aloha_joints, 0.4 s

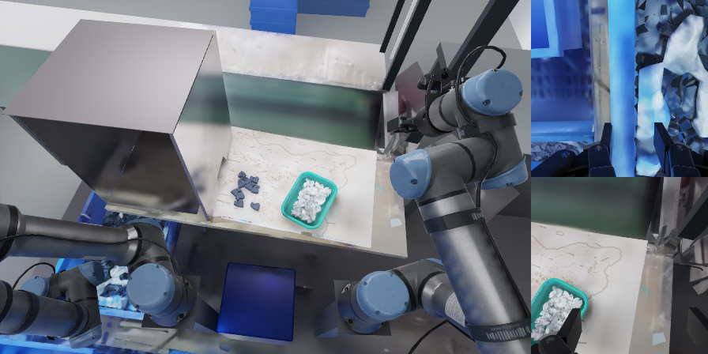R joints -73 -54 -111 -77 81 14, 375 -371 433, 48 -2 -88, -1 -100 1, 88. L joints 26 -121 -152 2 90 31, -10 632 -114, 1 0 -100, 100 -10 1, 37. Camera -147 -7 1035, 52 2 -85, 3 -100 0
[0.452, -2.104, -2.645, 0.037, 1.567, 0.534, 0.42, -1.274, -0.942, -1.945, -1.342, 1.419, 0.250, 1.00]

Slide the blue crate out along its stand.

[0.453, -2.217, -2.632, 0.138, 1.567, 0.533, 0.42, -1.274, -0.942, -1.945, -1.342, 1.419, 0.250, 1.00]
